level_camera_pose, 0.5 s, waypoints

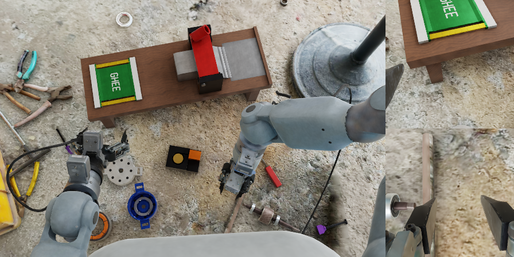R 106 1129 145, -19 87 -45, -92 0 39, 44. L -230 976 298, 5 60 80, 100 0 -6, 101. Camera 1197, 0 96 29, 100 0 0
R527782286481587455408500539044 L443744325505560580600500494101

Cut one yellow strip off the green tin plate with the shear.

R538782288480587455408499540045
